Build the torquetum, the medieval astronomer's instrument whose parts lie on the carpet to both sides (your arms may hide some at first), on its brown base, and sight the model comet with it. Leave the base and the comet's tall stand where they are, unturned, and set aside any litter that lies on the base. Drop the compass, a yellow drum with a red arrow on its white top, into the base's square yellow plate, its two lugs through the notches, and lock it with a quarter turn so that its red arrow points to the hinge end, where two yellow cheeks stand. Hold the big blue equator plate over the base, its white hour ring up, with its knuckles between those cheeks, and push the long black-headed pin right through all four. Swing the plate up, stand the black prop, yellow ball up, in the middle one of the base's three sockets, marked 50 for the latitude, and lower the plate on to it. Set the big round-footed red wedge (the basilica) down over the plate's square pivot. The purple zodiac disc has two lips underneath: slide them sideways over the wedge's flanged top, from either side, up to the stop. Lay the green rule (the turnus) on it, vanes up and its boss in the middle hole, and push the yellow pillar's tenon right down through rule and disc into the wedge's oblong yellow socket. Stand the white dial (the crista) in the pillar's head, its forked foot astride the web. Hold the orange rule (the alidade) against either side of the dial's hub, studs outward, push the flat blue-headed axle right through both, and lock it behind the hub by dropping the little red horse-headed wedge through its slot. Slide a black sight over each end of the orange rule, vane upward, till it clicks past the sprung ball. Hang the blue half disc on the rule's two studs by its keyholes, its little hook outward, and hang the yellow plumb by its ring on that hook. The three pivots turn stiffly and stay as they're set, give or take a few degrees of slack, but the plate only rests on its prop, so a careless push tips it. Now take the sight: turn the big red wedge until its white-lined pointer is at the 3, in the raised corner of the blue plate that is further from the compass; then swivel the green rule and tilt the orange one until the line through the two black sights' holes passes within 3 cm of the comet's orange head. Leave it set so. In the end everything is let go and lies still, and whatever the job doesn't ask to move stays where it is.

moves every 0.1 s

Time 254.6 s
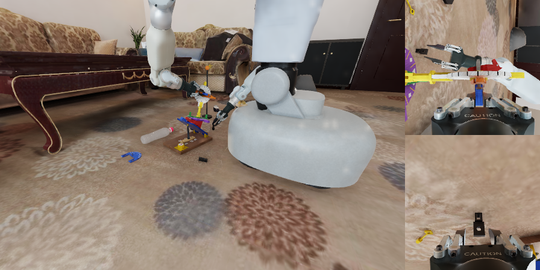C524 R521610542434570474536499407041e629489553 L505547508573538556525408529012e469449411

R495506496
R495506496
R497504497
R498501498500499500460
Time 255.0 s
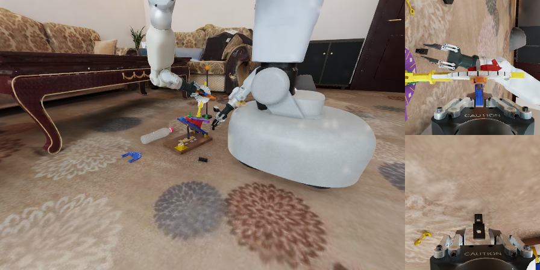C524 R519612541434570474536499407035e627490552 L505547508573538556525408529012e469449411

R499500498500499500460e497497503
R499500498500500500471
R501500499500500500481
R501500500500500500481
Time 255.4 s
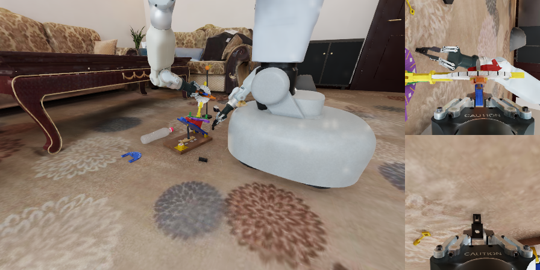C524 R519612541434570473537499407019e627489553 L505547508573538556525408529012e469449411

R500500499500500500481
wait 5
R502486498499500501490
R503473497498500502490
R507457493495499505490
R508445487493498507490
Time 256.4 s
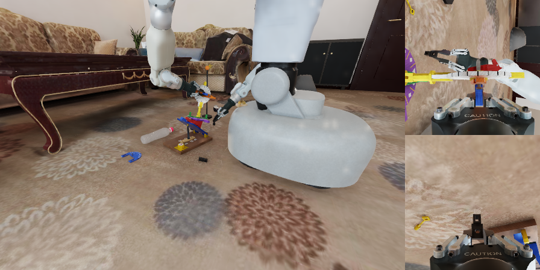C524 R521599539431566470537496407019e634482556 L505547508573538556525408529012e469449411

R512441485493498507490
R511439482492498508490
R511439479491497508490
R510440479492497507490
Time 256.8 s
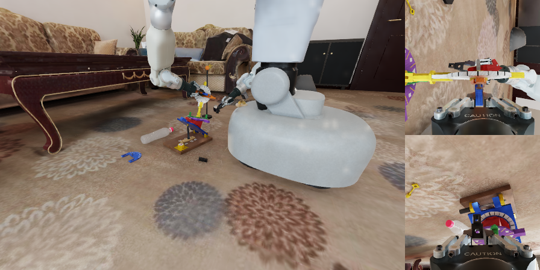C524 R526575533425554461540490409019e645469561 L505547508573538556525408529012e469449411

R507441478492497508490
R505442476491497509490
R498458479492498507490
R490473481494498505490
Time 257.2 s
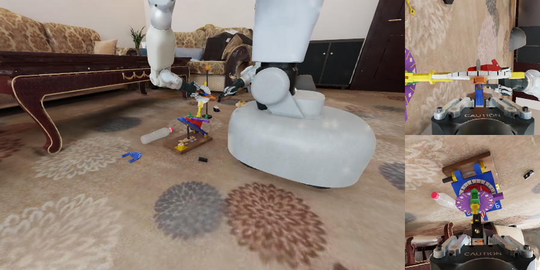C524 R527556526422542454544485411019e649459563 L505547508573538556525408529012e469449411

R492487489497499503490
R495494496
R498498500
R498499500
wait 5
R498499498
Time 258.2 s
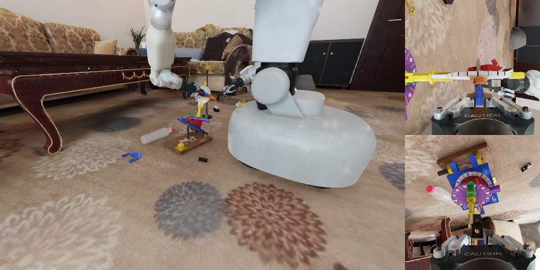C524 R525553523421539452545484412019e649460563 L505547508573538556525408529012e469449411

R495498497
R495497497
R496497497
R496497497500499499490
